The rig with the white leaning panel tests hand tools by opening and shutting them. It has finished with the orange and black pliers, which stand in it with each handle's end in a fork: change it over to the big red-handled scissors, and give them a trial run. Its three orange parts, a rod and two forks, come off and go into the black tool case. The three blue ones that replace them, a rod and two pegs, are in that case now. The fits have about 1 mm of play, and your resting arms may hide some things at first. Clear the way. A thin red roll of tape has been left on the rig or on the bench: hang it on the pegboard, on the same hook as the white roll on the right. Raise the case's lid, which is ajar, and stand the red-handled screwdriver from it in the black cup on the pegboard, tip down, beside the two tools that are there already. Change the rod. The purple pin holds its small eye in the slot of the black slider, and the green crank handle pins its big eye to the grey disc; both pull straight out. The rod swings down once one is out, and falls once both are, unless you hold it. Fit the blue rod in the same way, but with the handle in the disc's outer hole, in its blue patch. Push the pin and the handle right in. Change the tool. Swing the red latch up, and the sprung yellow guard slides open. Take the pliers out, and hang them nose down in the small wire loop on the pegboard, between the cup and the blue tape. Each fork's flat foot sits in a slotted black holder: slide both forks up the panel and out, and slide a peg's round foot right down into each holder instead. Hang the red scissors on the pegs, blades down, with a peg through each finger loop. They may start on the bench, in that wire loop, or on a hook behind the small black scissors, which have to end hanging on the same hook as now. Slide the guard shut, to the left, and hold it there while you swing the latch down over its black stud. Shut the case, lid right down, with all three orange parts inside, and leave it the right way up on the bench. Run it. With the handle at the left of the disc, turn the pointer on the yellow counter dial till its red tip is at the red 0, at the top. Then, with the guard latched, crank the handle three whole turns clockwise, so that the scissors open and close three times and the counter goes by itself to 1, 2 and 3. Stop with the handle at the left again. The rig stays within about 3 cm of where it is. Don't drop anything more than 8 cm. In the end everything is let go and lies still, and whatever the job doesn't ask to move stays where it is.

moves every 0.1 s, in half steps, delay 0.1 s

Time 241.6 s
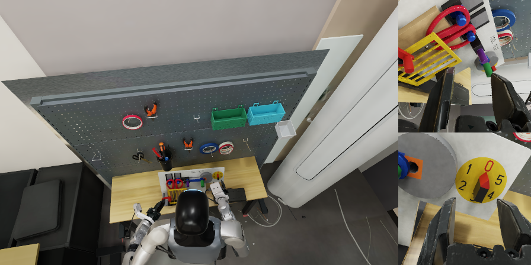C555 R524782365488537592590464526039e549765282 L453777337545521587550414495036e432744258

R433498461522438411500
R433500458521438413500
R439502459523442422500
R447504461522448432500
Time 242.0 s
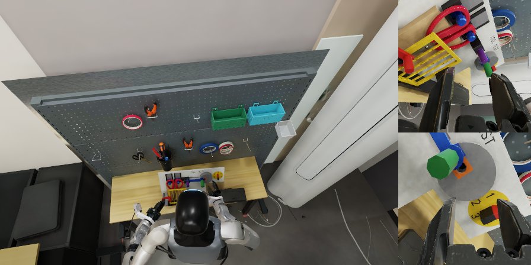C555 R514780361474534590543420542039e559760290 L453777337545521587550414495036e432744258

R459508465518456447500
R467508469514462457500
R476508475509474470500
R482508481505480479500
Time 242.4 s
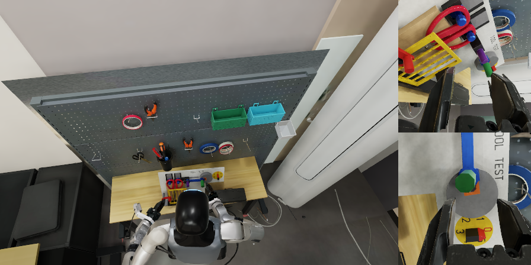C555 R508780357462533586504407537039e563756296 L453777337545521587550414495036e432744258

R490508485501490490500
R495508489498494494500
R496508491
R494506492
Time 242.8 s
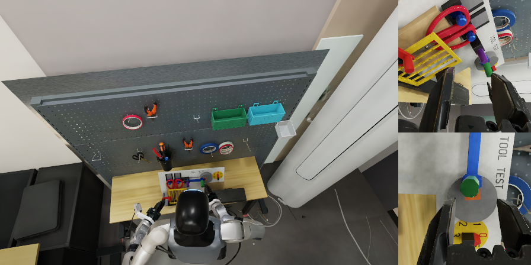C555 R506780356460534585496407536039e563755298 L453777337545521587550414495036e432744258

R496504493
R497504492
R496504493
R496504493
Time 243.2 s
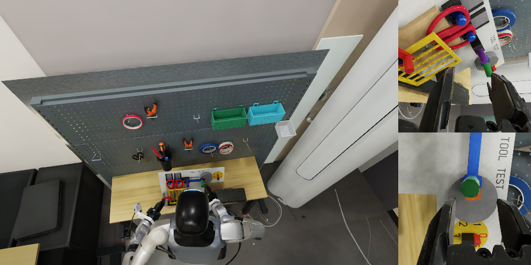C555 R506780356460534585495407536039e563755298 L453777337545521587550414495036e432744258

R497504492
R496504491
R497504492
R497504492
R494504492
R492508496497504499522
R490508499498508497522
R487512506498514494512
R488516511497518492500
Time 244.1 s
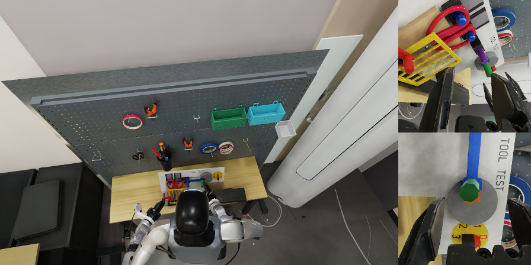C555 R505780357463535586496407536060e561757299 L453777337545521587550414495036e432744258

R487522521498512494500
R490524528498506494500
R491522526
R490514521
